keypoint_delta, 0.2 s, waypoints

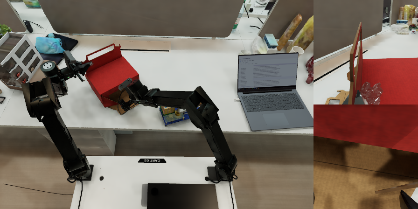R -134 832 559, -49 71 51, 70 -3 72, 89. L -327 692 670, 80 1 60, 60 4 -80, 3. Camera 869, 1 85 53, 100 -2 0

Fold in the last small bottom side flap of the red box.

R493498495496496491490500497 L500501499499500502505501495
